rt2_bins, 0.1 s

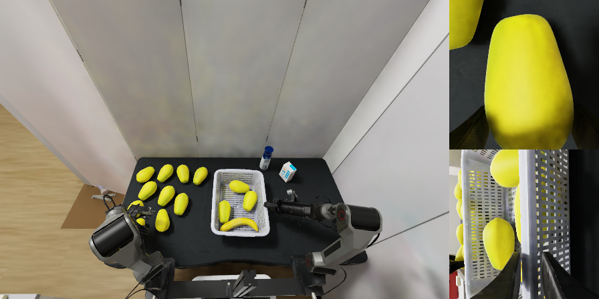R 260 -166 104, 38 77 -52, -3 -55 -83, 14. L 152 448 55, -3 6 -100, -17 -98 -5, 66. Camera -125 70 977, 64 -3 -76, -2 -100 3

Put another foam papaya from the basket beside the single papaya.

0 128 128 128 128 128 128 241 128 128 128 128 128 128 139
